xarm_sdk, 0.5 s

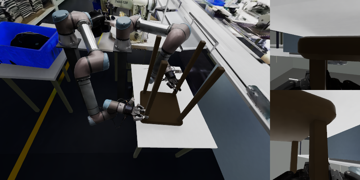R -382 -703 -3, -91 -34 -23, 34 -94 0, 34. L -592 -432 -47, -26 -97 1, 97 -26 -1, 31. Camera -1012 -243 724, 64 -11 -76, -3 -99 11
right.set_servo_cartesian([-382.4, -703.0, -3.0, 178.9, 76.8, 19.0])
right.set_gripper_position(332)
left.set_servo_cartesian([-592.3, -431.9, -47.1, -23.6, 89.1, -128.7])
left.set_gripper_position(305)

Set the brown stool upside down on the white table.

right.set_servo_cartesian([-383.5, -701.7, -30.6, 179.4, 76.5, 19.4])
right.set_gripper_position(1)
left.set_servo_cartesian([-591.9, -430.5, -75.9, -5.5, 89.0, -110.1])
left.set_gripper_position(3)
